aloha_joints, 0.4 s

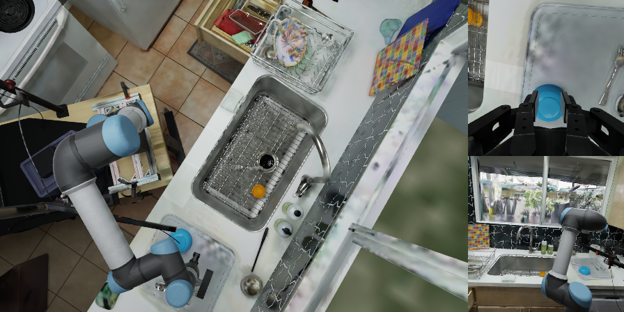R joints -261 -66 80 -104 -90 -44, 237 -625 466, 0 0 -100, -60 -80 0, 28. Camera 474 -352 1576, 3 9 -100, 96 -26 0
[-4.552, -1.144, 1.391, -1.814, -1.569, -0.766, 0.33]

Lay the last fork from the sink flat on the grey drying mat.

[-4.378, -1.273, 1.540, -1.833, -1.569, -0.681, 0.33]
